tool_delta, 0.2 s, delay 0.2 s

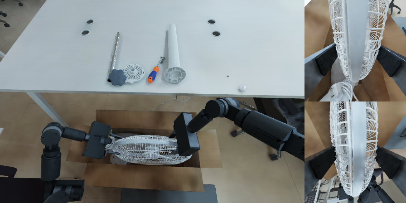R 87 705 180, -36 92 -15, 5 -14 -99, 70. L -179 768 192, 77 63 -7, -10 2 -99, 70. Camera 1331, -1 86 51, 100 1 0

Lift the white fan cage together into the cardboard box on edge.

R506494520499500500467 L484502514500500500463
